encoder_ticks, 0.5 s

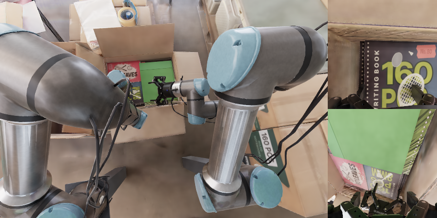R joints 88 -43 135 -201 -47 -92, 463 -5 333, 26 67 -70, -94 0 -34, 88. L joints 54 -43 124 -172 -88 53, 475 141 225, 5 1 -100, 100 2 5, 88. Camera 168 46 1150, 23 -13 -97, -15 -98 10
3054,1557,3588,-239,1508,1005,88,2666,1564,3453,86,1046,2655,88

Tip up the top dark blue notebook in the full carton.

3054,1557,3588,-239,1508,1005,88,2673,1484,3453,157,1047,2661,88
